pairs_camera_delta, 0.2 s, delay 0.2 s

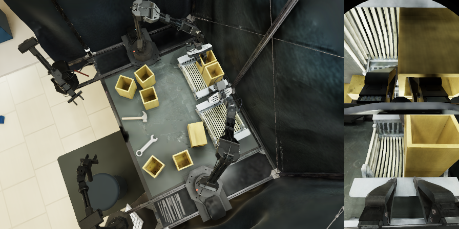R 245 -167 1410, -36 -61 71, 90 -42 9, 30. L 187 -310 1422, 24 70 67, 91 -41 10, 9. Camera 1426, 0 -24 -97

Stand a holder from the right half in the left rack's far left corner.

R: position x=-7 y=+6 z=+10 rotation rx=-1.4 ry=-0.3 rz=-0.9 grip=-1 | L: position x=-1 y=-2 z=-11 grip=+16
